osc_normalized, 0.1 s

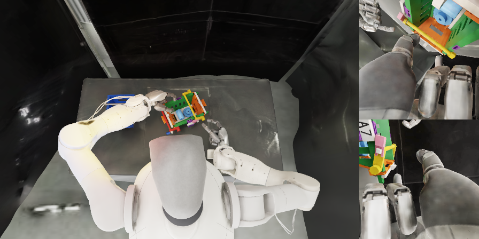R 375 -142 154, 65 76 -8, -52 52 68, 49, tips -53 -65 200, -51 -126 201, -25 -77 96, -5 -80 91, 13 -87 82. L 488 30 152, -15 -63 -76, 98 -16 -6, 47, tips -50 68 198, -49 125 198, -25 77 98, -4 79 93, 14 85 83. Camera 47 2 1210, 32 -1 -95, -3 -100 0

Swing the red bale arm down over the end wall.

[-0.004, -0.001, -0.007, -0.002, 0.007, -0.002, -0.02, 0.000, 0.000, 0.000, 0.000, 0.000, 0.000, 0.000, 0.000, 0.000, 0.000, 0.000, 0.000, 0.000, 0.000, 0.000, 0.021, 0.033, 0.000, -0.085, 0.089, 0.163, -0.07, 0.000, 0.000, 0.000, 0.000, 0.000, 0.000, 0.000, 0.000, 0.000, 0.000, 0.000, 0.000, 0.000, 0.000, 0.000]
